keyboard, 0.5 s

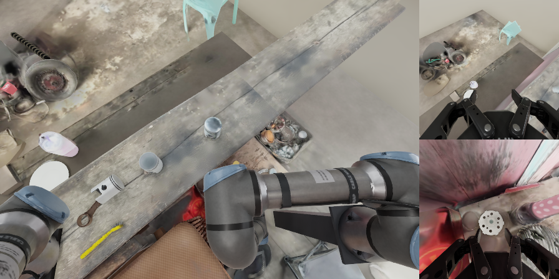R 86 1111 113, -12 94 33, 94 0 33, 62. L -564 238 234, 1 89 45, 100 -2 3, 87. Camera 646, 3 95 32, 100 -3 0

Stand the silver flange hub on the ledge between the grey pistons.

R> a8 f51 w17 k1
